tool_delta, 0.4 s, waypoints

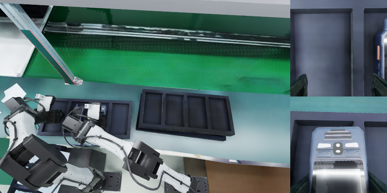R -222 774 240, 5 75 66, 100 -5 -2, 54. L -453 762 244, 3 91 41, 100 -2 -3, 73. Camera 837, 2 91 42, 100 -2 0

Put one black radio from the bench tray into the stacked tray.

R561672451501506504459 L500500500500500500499
